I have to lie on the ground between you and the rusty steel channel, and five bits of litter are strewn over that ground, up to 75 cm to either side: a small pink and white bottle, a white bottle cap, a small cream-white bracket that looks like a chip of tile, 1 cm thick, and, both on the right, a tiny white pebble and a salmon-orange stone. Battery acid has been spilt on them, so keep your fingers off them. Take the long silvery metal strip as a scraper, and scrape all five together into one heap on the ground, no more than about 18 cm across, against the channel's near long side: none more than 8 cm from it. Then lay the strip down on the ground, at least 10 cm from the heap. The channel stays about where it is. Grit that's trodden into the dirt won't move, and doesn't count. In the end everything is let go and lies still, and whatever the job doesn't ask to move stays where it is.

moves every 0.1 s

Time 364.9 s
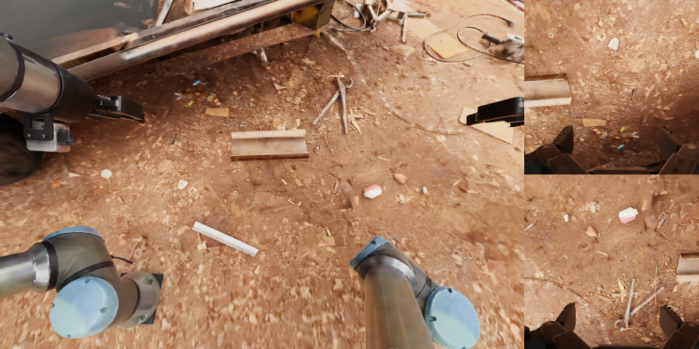C564 R618591322500589546400499502088 L424592327500589545400499504087

L500505498499497500500
L499511496498494500500
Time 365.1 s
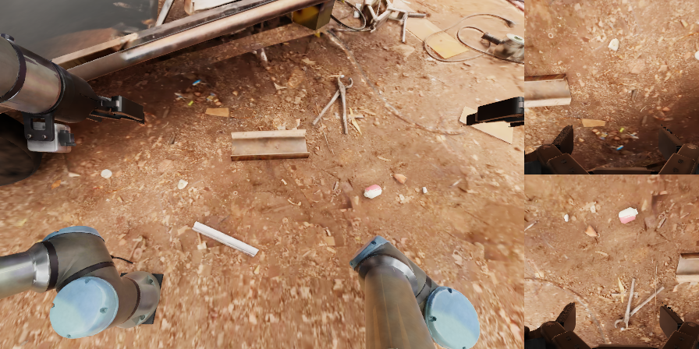C564 R618591322500589546400499502088 L424593326500589545400499502087

L499524491495488500493
L498533487493483499493
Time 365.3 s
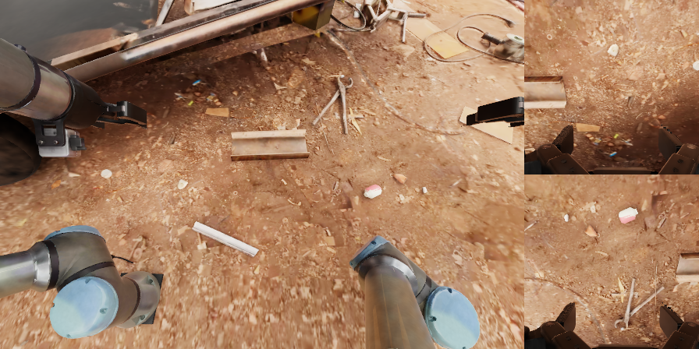C564 R618591322500589546400499502088 L424598325496591542400499494084

L498545483490477498487
L498551481489474497493
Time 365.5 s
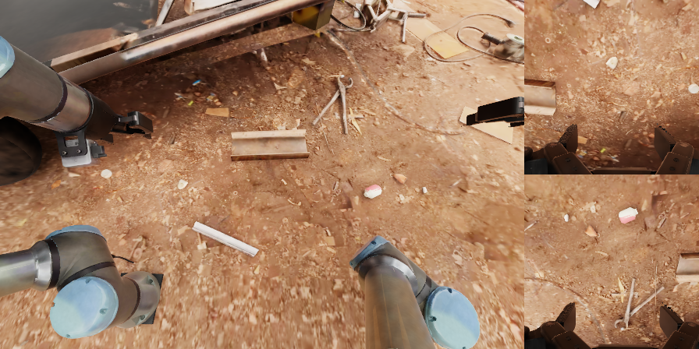C564 R618591322500589546400499502088 L423606321492593535402499479077

L499555479489472496487
L498555479490472496493
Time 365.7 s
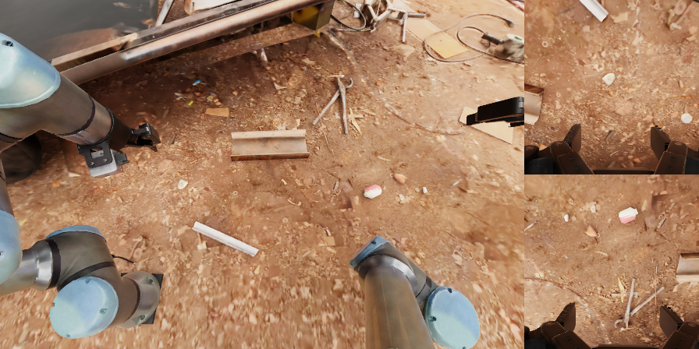C564 R618591322500589546400499502088 L423614319489595529406499466074

L498555479490472495488
L498555479490472494494
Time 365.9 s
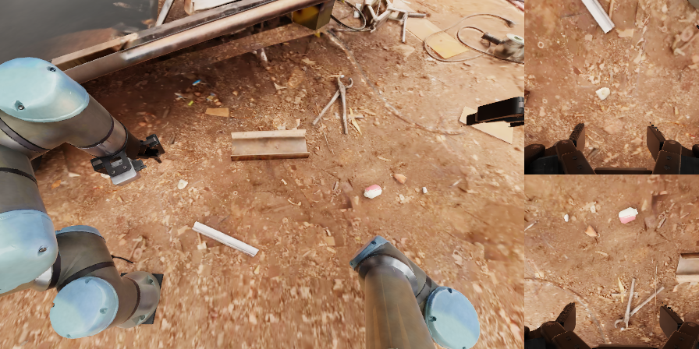C564 R618591322500589546400499502088 L423624315488597520413499450067

L498555478491473493490
L498556477492474492495
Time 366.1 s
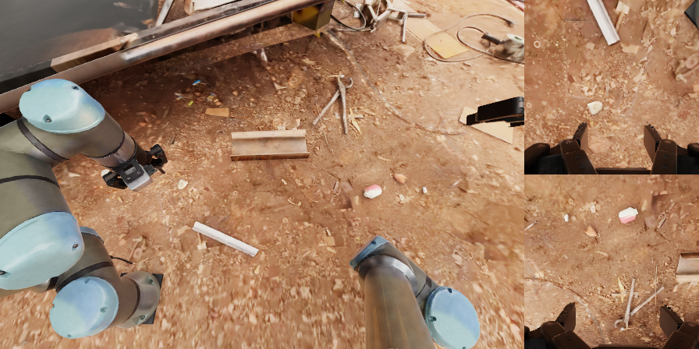C564 R618591322500589546400499502088 L422637310490599511426500432059

L498558477493475492492
L498558476494475492500
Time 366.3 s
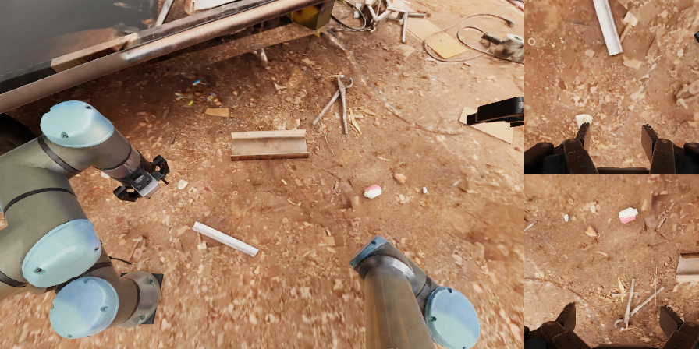C564 R618591322500589546400499502088 L422645306493600506435500424057

L501558475495477492495
L503558475495480492500
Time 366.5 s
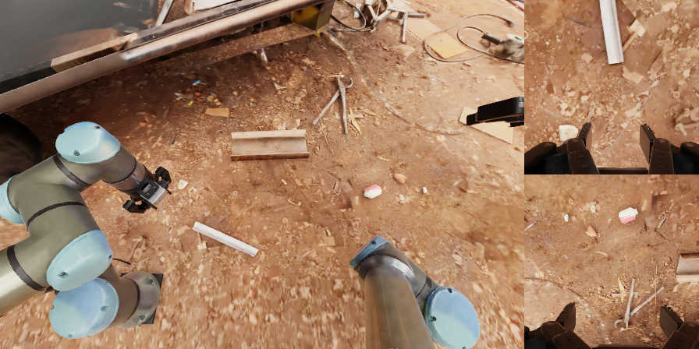C564 R618591322500589546400499502088 L422658301498600501450500413053

L515554476496485493500
L526550477497490495500
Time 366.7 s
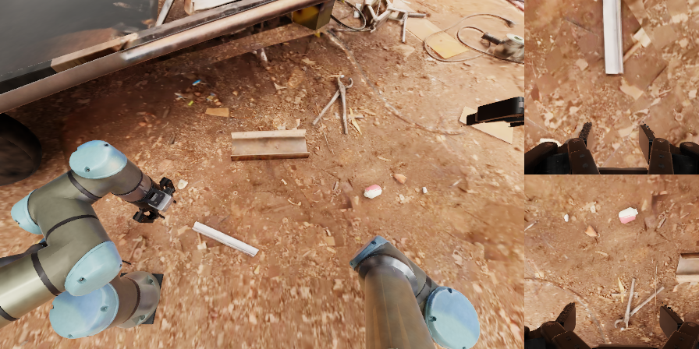C564 R618591322500589546400499502088 L425668296503600499458500409052

L537543478499495498500
L540538480
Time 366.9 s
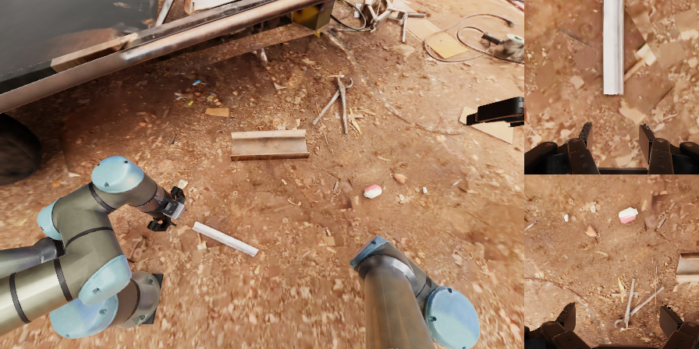C564 R618591322500589546400499502088 L432676292504600498461500408052

L537534484
L533532486
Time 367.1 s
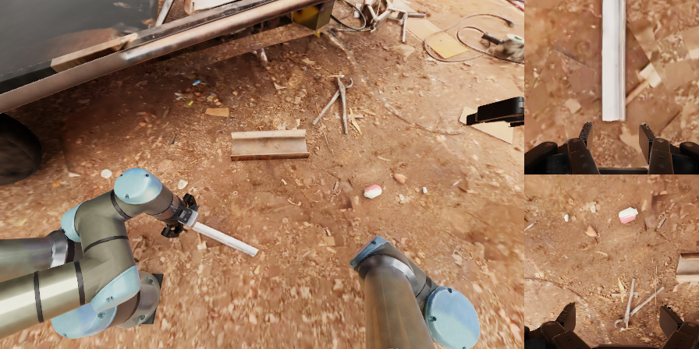C564 R618591322500589546400499502088 L439682289504600498461500408052

L520527491
L512521495
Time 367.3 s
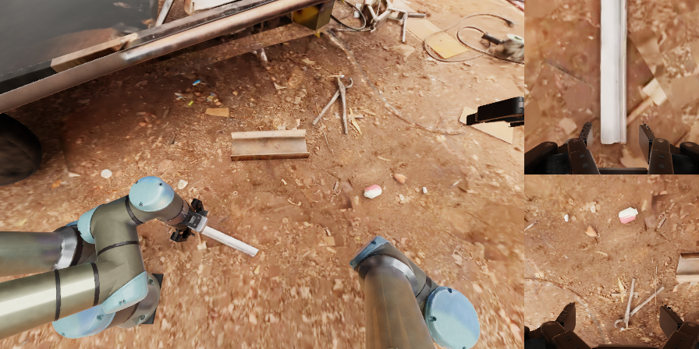C564 R618591322500589546400499502088 L443687288504600498461500408052

L503511499
L502505499
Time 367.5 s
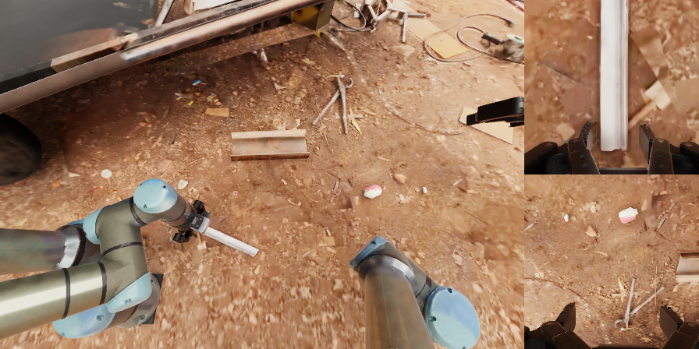C564 R618591322500589546400499502088 L443689287504600498461500408052

hold
hold
L500492500
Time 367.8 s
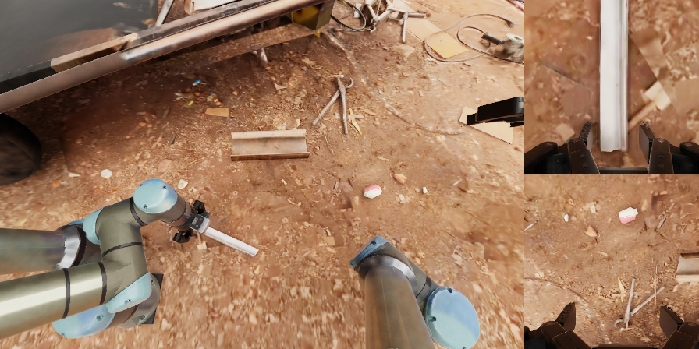C564 R618591322500589546400499502088 L443689287504600498461500408052

L500484500
L509487498
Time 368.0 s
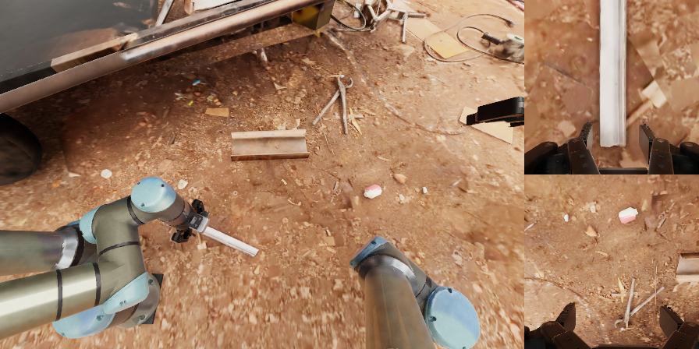C564 R618591322500589546400499502088 L443686287504600498461500408052

L517497496
L515509496
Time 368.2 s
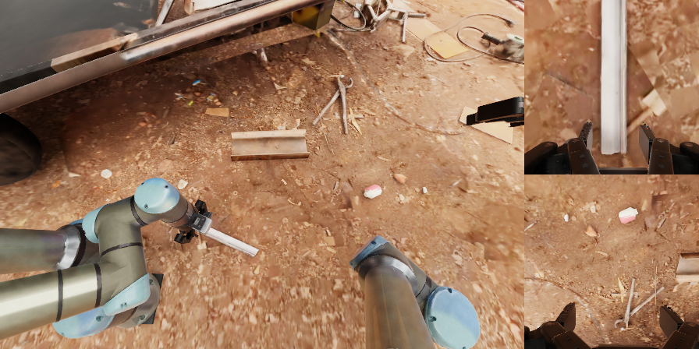C564 R618591322500589546400499502088 L446686286504600498461500408052

L507513499
L500511500
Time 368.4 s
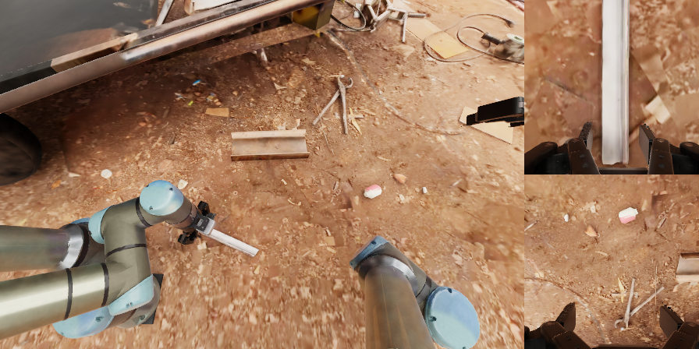C564 R618591322500589546400499502088 L447689286504600498461500408052

L500505500
hold
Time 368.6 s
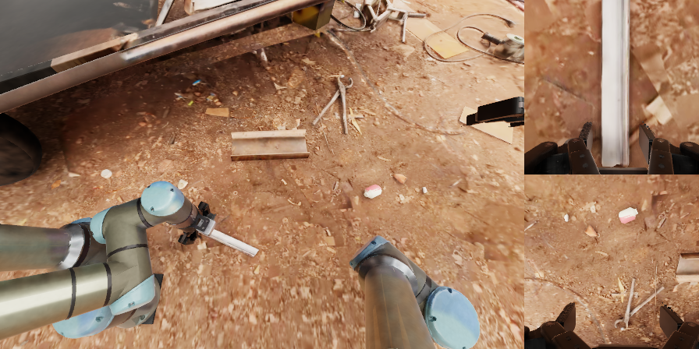C564 R618591322500589546400499502088 L447689286504600498461500408052

hold
L500492500
L500485500
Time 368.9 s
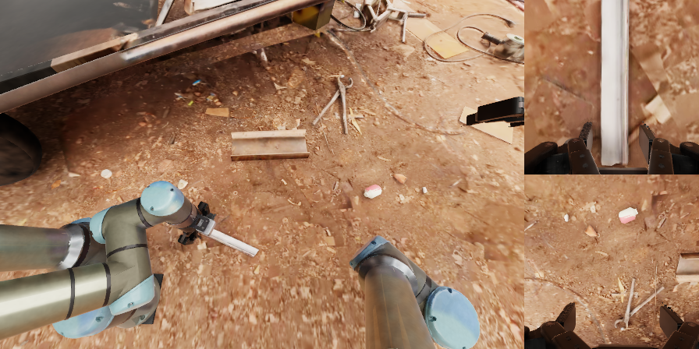C564 R618591322500589546400499502088 L447688286504600498461500408052

L507487498
L514497496
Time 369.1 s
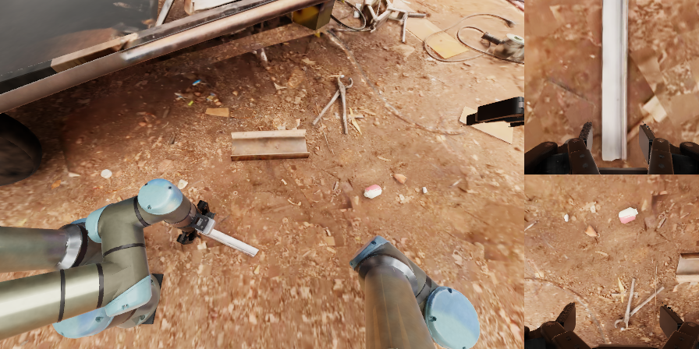C564 R618591322500589546400499502088 L448686286504600498461500408052

L512508496
L506513499
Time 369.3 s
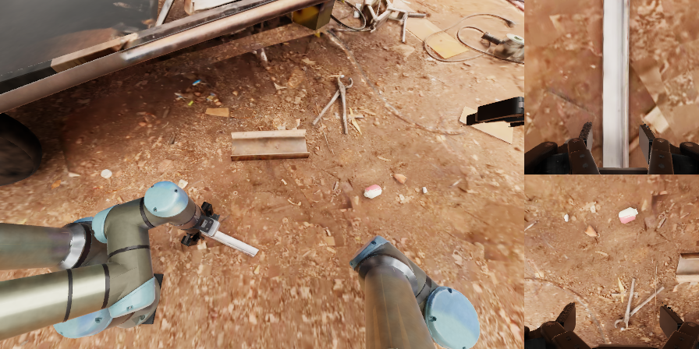C564 R618591322500589546400499502088 L451687285504600498461500408052

L500510500
L500504500
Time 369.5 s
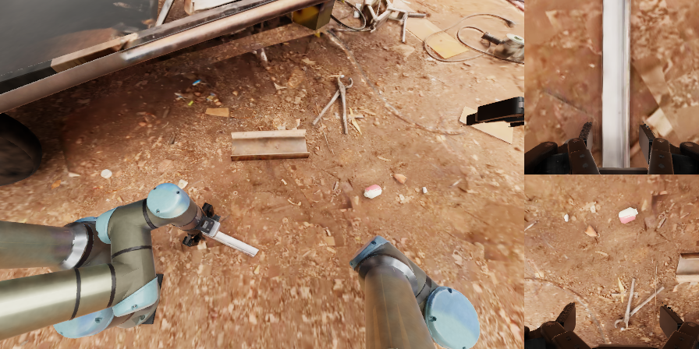C564 R618591322500589546400499502088 L451689285504600498461500408052

hold
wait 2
L505504498500500500492
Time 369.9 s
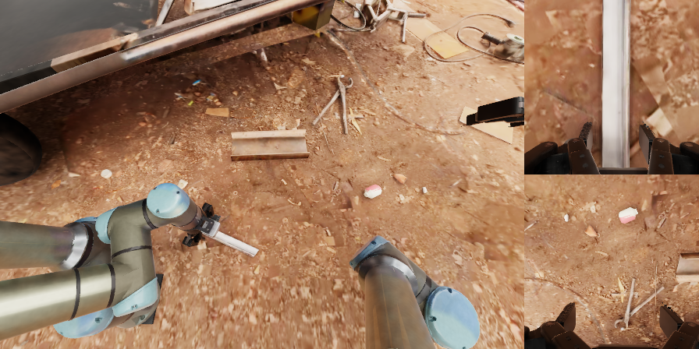C564 R618591322500589546400499502088 L451689285504600498461500408052

L511508495500500500492
L510508496500500500492
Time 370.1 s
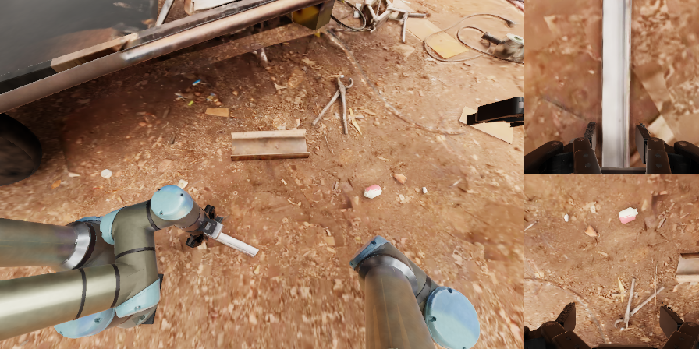C564 R618591322500589546400499502088 L453691284504600498461500408044

L505504498
L500501500500500500460
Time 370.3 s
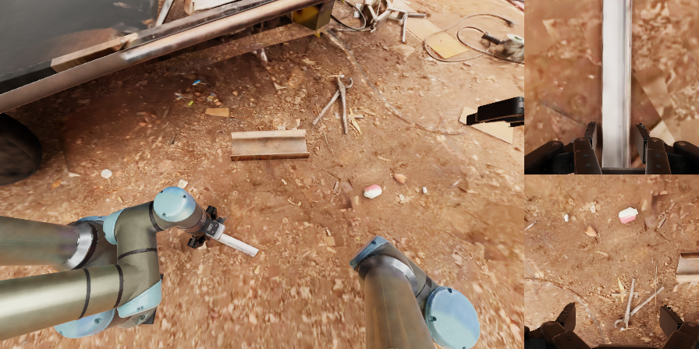C564 R618591322500589546400499502088 L454691284504600498461500408044

L500501500500500500460
L500500500500500500460
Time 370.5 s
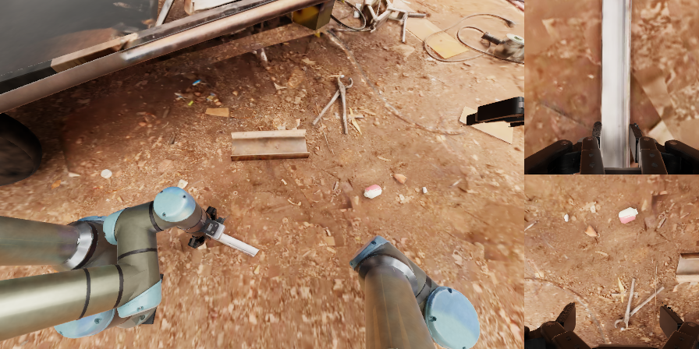C564 R618591322500589546400499502088 L454691284504600498461500408031

L500500500500500500468
L500500500500500500468
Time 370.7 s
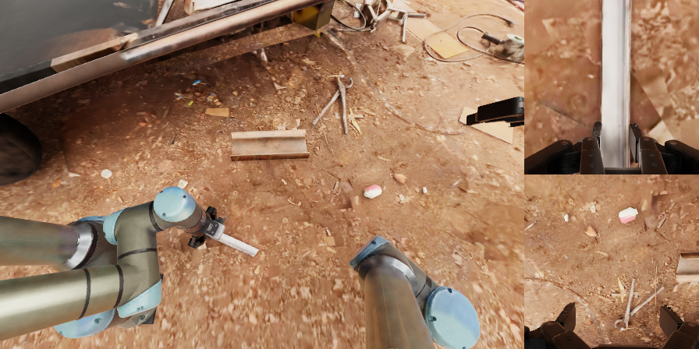C564 R618591322500589546400499502088 L454691284504600498461500408031

L500500500500500500468
hold
L500492500
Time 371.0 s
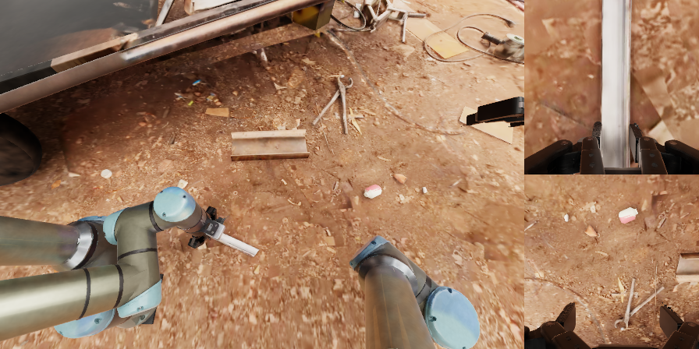C564 R618591322500589546400499502088 L454691284504600498461500408031

L500485500500500499490
L493476507499507497490
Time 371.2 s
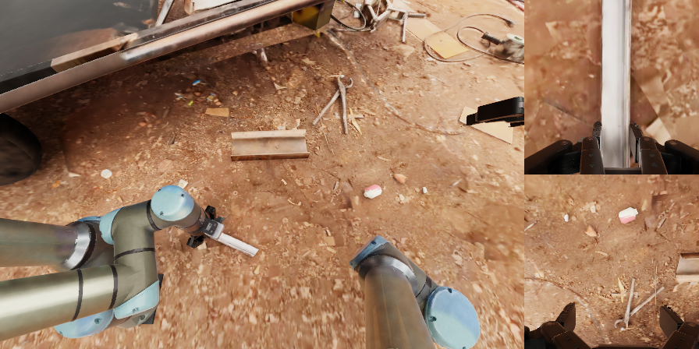C564 R618591322500589546400499502088 L453688284504600498460500408031

L485473514499513497490
L472481525498524497490
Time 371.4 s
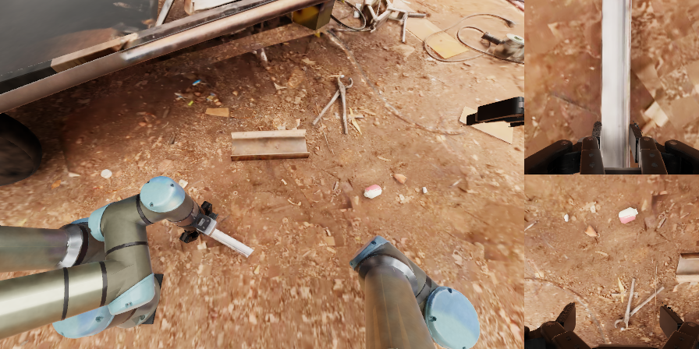C564 R618591322500589546400499502088 L451684286506600497454500411031

L465492532499531498490
L458500536499536499490
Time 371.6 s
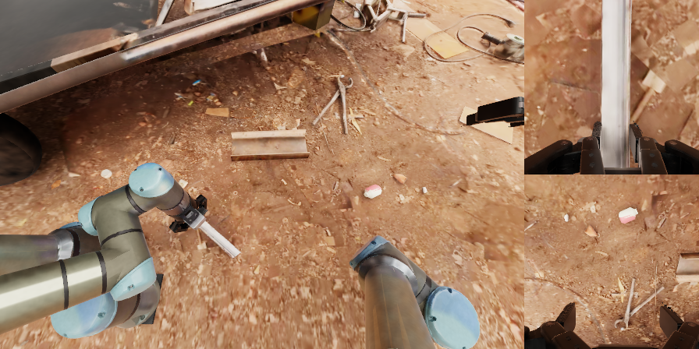C564 R618591322500589546400499502088 L443682293506600495434500425031

L458500536499536499490
L457500536499535499490
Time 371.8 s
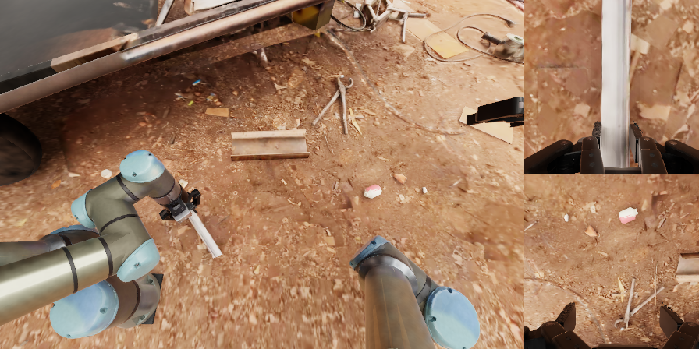C564 R618591322500589546400499502088 L435682300505600493418500442031

L457500537499535499490
L458499537499535500490
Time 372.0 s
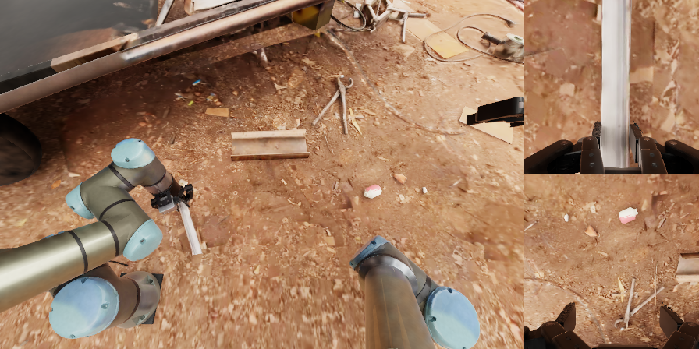C564 R618591322500589546400499502088 L427682306504600491407500462031

L458500537499536500490
L457500536499536500490
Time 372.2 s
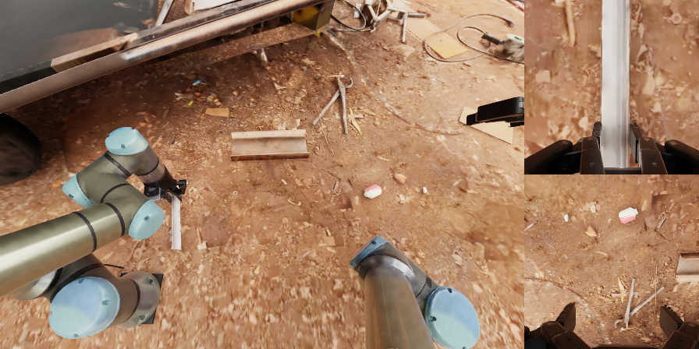C564 R618591322500589546400499502088 L419682313501599490401500485031

L457500536500535500490
L457500537500535500490
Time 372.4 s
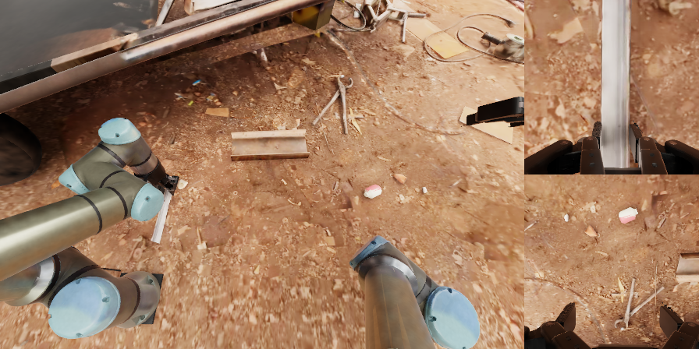C564 R618591322500589546400499502088 L413682318500599490400500502031

L457500537500535500490
L456500537500536500490
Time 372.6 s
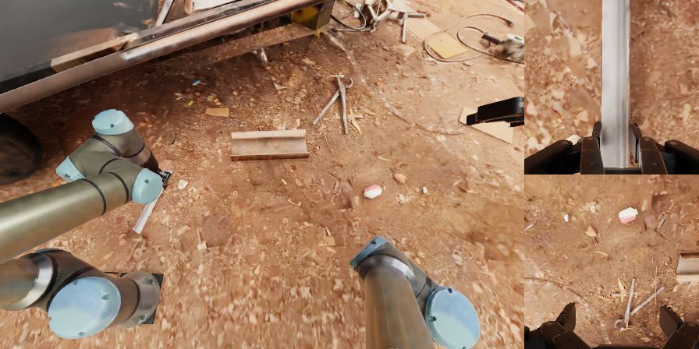C564 R618591322500589546400499502088 L403682327497599490405500530031

L457500536500536500490
L457501537500536500490
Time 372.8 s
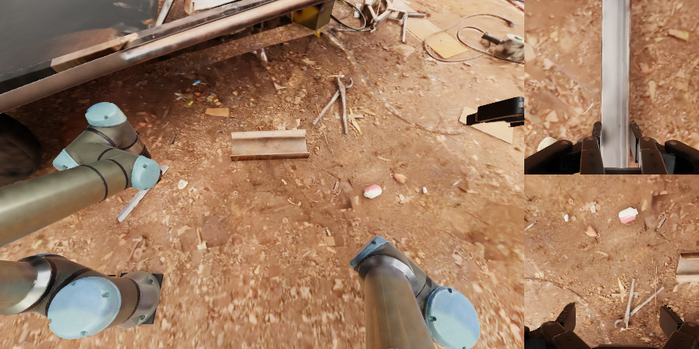C564 R618591322500589546400499502088 L396682333495599491414500551031

L457501537500535500490
L456500537500535500490
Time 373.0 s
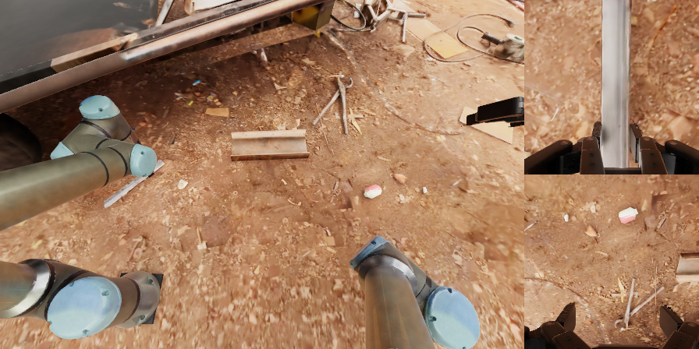C564 R618591322500589546400499502088 L388682340493599493428500569031

L456500537500535499490
L457500537500536499490
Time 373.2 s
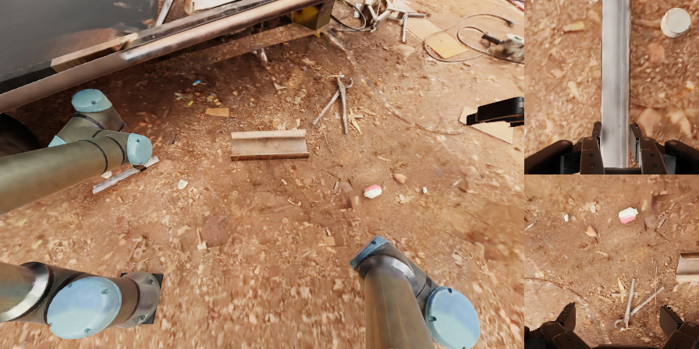C564 R618591322500589546400499502088 L382682345492599494441500581031

L457501537500536499490
L463507532501530499490
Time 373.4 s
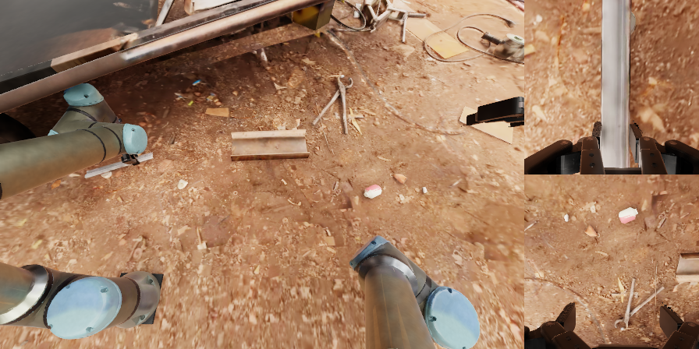C564 R618591322500589546400499502088 L372683354491600496466500594031

L469513527501525497490
L484518514501513496490
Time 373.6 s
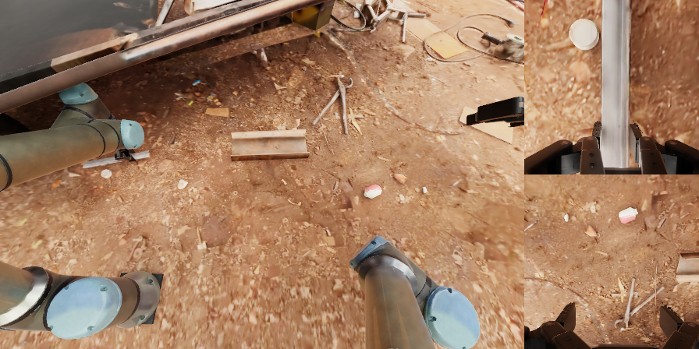C564 R618591322500589546400499502088 L367685358493600498480500598031

L493519506501506496490
L500513500
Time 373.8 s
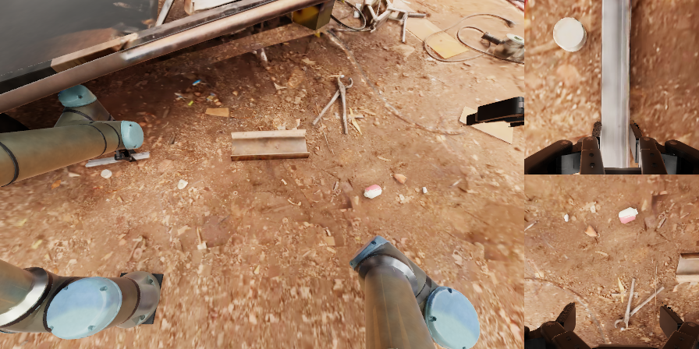C564 R618591322500589546400499502088 L367688359495600499482500598031

L499506500
hold
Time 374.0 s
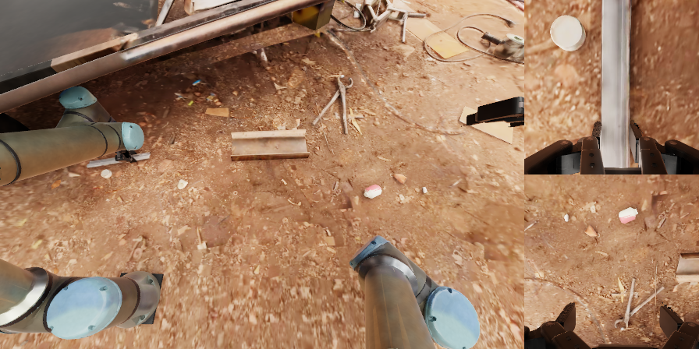C564 R618591322500589546400499502088 L367689359495600499482500598031

hold
L500503500500500498490
L500506500
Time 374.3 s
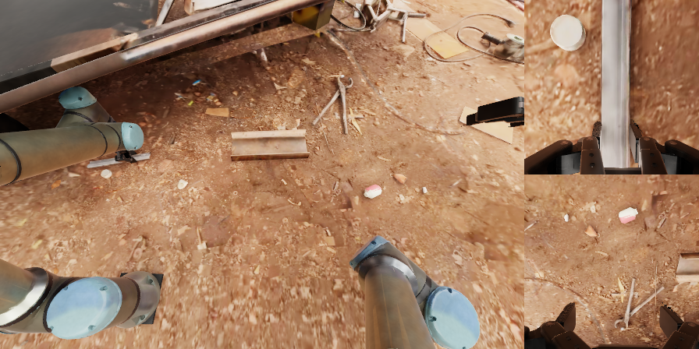C564 R618591322500589546400499502088 L366690359497600499482500598031

L499506500500497498490
L499504499500493499490
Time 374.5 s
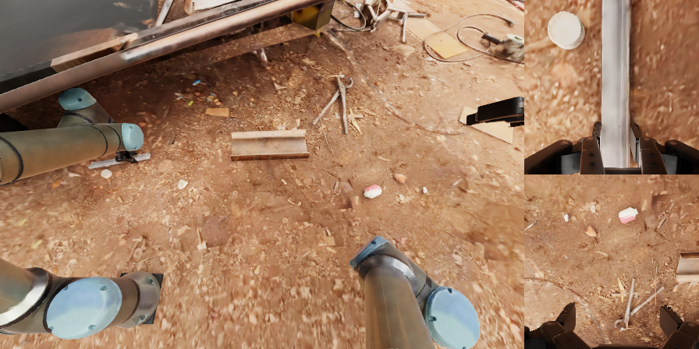C564 R618591322500589546400499502088 L366691359498600499480500598031

L498501498500486499490
L498500498501482499490
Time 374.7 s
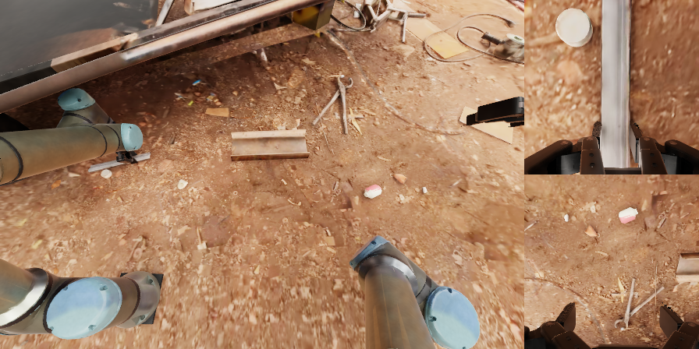C564 R618591322500589546400499502088 L366691359498600499471500596031

L496500498500477500490
L495500498500474500490
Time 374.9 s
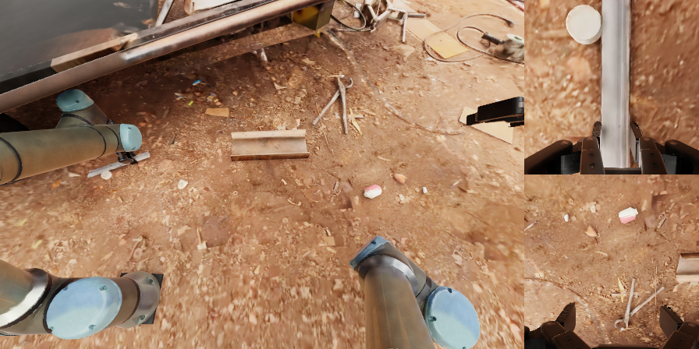C564 R618591322500589546400499502088 L365691358499600499458500591031

L494499499500472500490
L494500498501472500490
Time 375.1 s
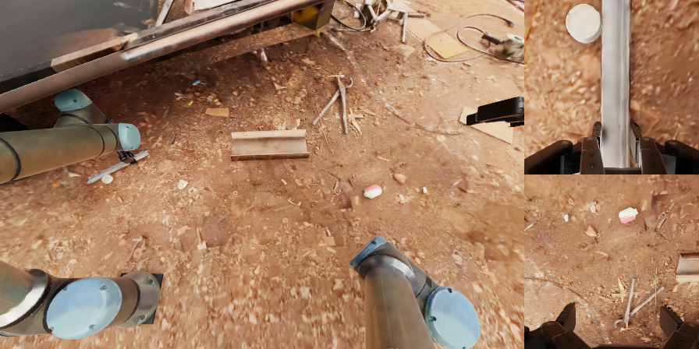C564 R618591322500589546400499502088 L364691358499600499442500581031

L495500498501473500490
L495500497500473500490
